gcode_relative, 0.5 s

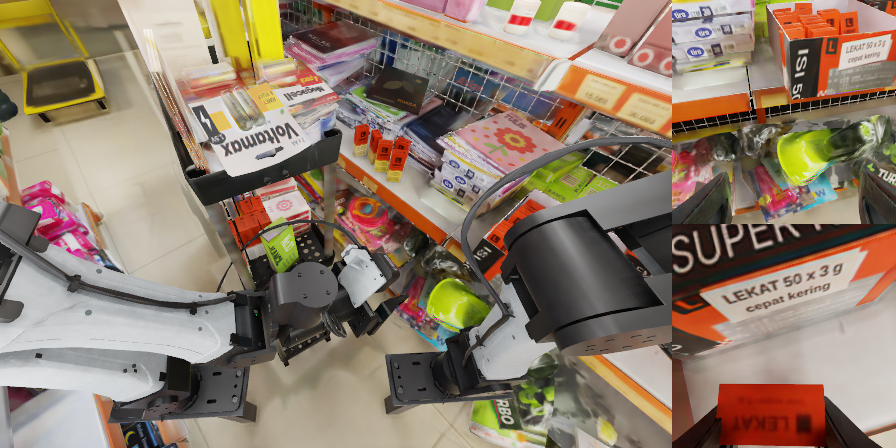R 45 -569 98, 28 -56 -78, -94 -33 -9, 39. L 122 -120 131, 43 -87 -25, -90 -44 -1, 65. Camera -83 -7 546, 62 -6 -78, -5 -100 3

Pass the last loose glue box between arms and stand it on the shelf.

T1 G91 G1 X-3.6 Y43.4 Z57.8 A-3.4 B1.6 C6.6 S34.1
T2 G91 G1 X0.0 Y0.0 Z0.0 A0.0 B0.0 C0.0 S66.1
